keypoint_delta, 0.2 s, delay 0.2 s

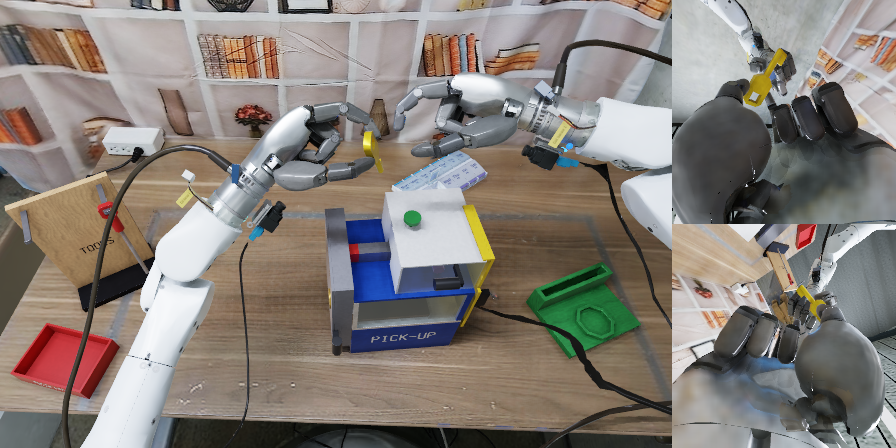R 97 364 434, -82 48 -32, 43 14 -89, 34, tips -55 -136 238, -54 -179 238, -21 -135 138, -1 -137 134, 13 -143 127. L 43 360 409, 98 8 -18, 19 -31 93, 25, tips -61 149 217, -64 185 218, -33 154 123, -15 157 118, 1 164 112. Camera 789, 0 78 63, 100 0 0

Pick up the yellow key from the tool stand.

R500500500498499504502501496 L509496500494509471503494518t500499500i500499500
